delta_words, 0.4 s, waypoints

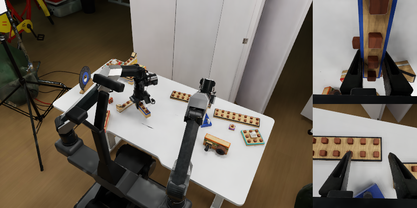R 287 957 1047, 27 64 72, 94 0 -35, 60. L -94 982 1006, 0 100 -1, -84 -1 -54, 31. Camera 1042, 0 69 72, 100 0 0

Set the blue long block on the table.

R left 1 down 9 tipnear 1 open 1 L right 17 down 4 near 31 cw 18 tipright 1 close 31
